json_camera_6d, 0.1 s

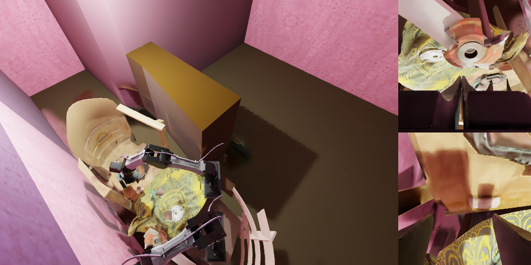R -447 347 1253, -26 58 78, 74 -40 54, 75. L -190 545 883, -7 48 88, -98 12 -14, 1. Camera 1334, 0 -56 -83
{"right": {"position": [-0.447, 0.347, 1.253], "rotation": [-0.620, -0.714, 0.325, 0.742, -0.398, 0.540], "gripper": 0.075}, "left": {"position": [-0.190, 0.545, 0.883], "rotation": [0.173, 0.872, -0.458, -0.982, 0.119, -0.145], "gripper": 0.001}}

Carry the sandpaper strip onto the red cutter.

{"right": {"position": [-0.445, 0.351, 1.259], "rotation": [-0.621, -0.709, 0.333, 0.744, -0.399, 0.537], "gripper": 0.074}, "left": {"position": [-0.191, 0.551, 0.892], "rotation": [0.200, 0.879, -0.432, -0.975, 0.136, -0.175], "gripper": 0.002}}
